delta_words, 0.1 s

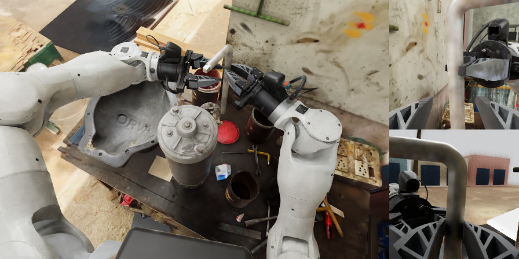R 93 422 395, -69 -5 72, 72 0 69, 17. L 61 448 407, 98 -5 -19, -19 -3 -98, 43. Camera 797, 0 89 46, 100 0 0

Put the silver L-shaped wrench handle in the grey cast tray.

R right 0 tipaway 0 close 17 L right 28 down 2 near 9 tipleft 1 close 3
